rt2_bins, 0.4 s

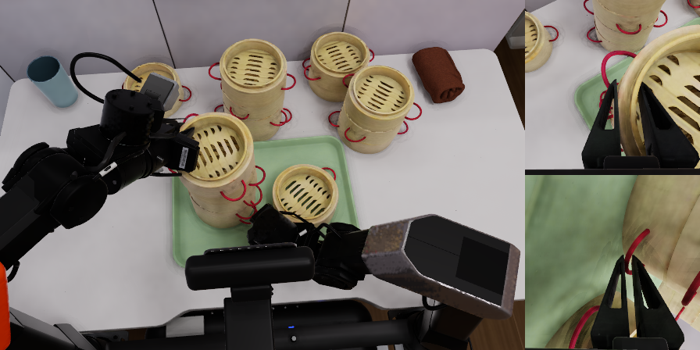R 228 -13 35, 58 48 -66, 51 42 75, 6. L 317 96 242, 68 -39 -63, -50 -87 -1, 16. Camera -31 -15 832, 41 -1 -91, -7 -100 -2

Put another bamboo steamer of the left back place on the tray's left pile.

0 128 128 128 128 128 128 255 127 128 125 131 134 127 255
